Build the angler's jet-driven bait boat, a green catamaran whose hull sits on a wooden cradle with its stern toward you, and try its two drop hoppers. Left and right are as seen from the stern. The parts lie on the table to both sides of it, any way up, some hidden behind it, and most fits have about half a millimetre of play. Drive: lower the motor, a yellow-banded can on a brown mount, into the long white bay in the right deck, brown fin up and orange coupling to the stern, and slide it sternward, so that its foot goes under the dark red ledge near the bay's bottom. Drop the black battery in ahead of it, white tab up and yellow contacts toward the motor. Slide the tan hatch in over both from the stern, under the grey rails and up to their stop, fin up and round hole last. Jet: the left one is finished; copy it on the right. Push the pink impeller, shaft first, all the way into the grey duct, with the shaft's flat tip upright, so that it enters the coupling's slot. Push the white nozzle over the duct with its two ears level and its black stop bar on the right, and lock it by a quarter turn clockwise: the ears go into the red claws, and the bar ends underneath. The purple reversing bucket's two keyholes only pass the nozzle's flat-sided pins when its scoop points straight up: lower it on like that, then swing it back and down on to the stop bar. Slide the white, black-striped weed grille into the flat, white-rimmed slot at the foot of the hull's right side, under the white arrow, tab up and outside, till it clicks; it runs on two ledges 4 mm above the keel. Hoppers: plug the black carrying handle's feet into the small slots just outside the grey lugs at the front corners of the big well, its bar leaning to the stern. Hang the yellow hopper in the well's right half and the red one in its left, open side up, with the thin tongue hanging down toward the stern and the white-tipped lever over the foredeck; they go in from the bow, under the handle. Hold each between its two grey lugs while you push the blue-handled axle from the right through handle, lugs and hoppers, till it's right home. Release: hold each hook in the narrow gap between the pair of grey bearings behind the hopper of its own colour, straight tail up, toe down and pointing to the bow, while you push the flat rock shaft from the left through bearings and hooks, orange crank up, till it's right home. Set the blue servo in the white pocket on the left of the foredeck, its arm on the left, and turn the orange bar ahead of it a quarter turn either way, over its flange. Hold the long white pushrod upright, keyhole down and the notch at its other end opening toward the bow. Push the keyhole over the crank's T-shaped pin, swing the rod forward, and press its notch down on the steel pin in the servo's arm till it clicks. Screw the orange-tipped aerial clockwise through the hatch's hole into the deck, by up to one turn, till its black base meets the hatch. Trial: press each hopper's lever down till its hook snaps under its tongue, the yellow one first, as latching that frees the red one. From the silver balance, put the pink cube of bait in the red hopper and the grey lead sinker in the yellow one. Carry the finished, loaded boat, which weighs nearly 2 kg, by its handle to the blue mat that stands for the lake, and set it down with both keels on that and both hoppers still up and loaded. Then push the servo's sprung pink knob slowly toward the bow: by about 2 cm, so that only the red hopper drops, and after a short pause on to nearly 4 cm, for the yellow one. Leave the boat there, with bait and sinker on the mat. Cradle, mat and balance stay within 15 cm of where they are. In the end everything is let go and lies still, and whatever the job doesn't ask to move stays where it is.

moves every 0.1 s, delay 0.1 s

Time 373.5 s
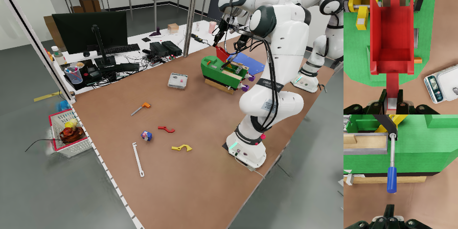C547 R654647574460574446419499559000e762536545 L590617539482598505442493419016e608539414

L500498498502503502490
L500498498502503502490
L500498497502502502490
L500498496
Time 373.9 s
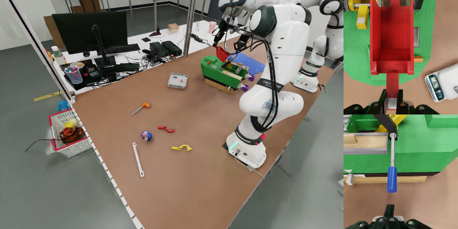C547 R654647574460574446419499559000e762536545 L590617539481598507441494419016e608539413

L499498497
L499498498
hold
hold
